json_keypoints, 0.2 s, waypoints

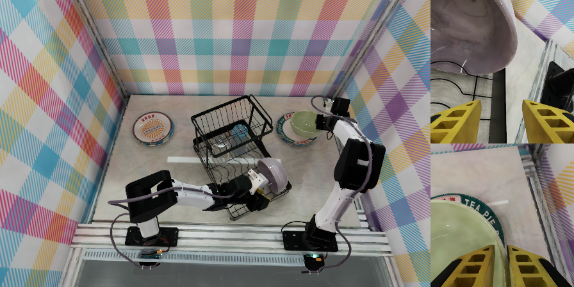R 507 -432 110, 62 -16 -77, -17 -98 6, 12. L 146 -128 100, 19 -83 -52, -77 -45 44, 41. Camera -148 49 962, 53 2 -85, 3 -100 -1
{"right": {"points": [432.6, -413.3, 201.4, 510.2, -416.6, 108.6, 504.6, -448.0, 110.5]}, "left": {"points": [123.5, -28.0, 162.2, 122.2, -141.8, 113.4, 169.7, -114.2, 86.1]}}

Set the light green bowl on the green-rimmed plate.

{"right": {"points": [443.6, -412.2, 218.7, 530.1, -414.1, 134.9, 527.3, -433.9, 134.8]}, "left": {"points": [127.8, -35.2, 179.8, 132.3, -152.4, 139.6, 180.9, -125.2, 113.1]}}
